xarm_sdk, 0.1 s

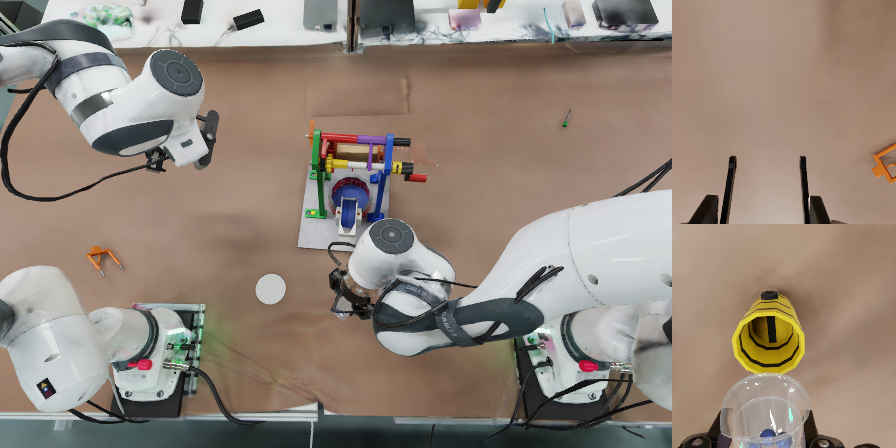R 68 24 93, -21 21 -96, -71 -71 0, 44. L 394 450 281, 15 54 -83, -99 11 -11, 57. Camera -10 28 930, 33 2 -94, 0 -100 -3
right.set_servo_cartesian([68.4, 24.3, 93.1, -180.0, 17.0, -44.9])
right.set_gripper_position(439)
left.set_servo_cartesian([393.6, 450.4, 281.3, -172.5, 33.4, -92.0])
left.set_gripper_position(565)

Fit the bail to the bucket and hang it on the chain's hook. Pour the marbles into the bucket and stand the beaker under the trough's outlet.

right.set_servo_cartesian([68.8, 24.3, 93.1, -180.0, 16.9, -45.0])
right.set_gripper_position(41)
left.set_servo_cartesian([383.8, 432.0, 287.1, -175.9, 35.4, -108.9])
left.set_gripper_position(159)
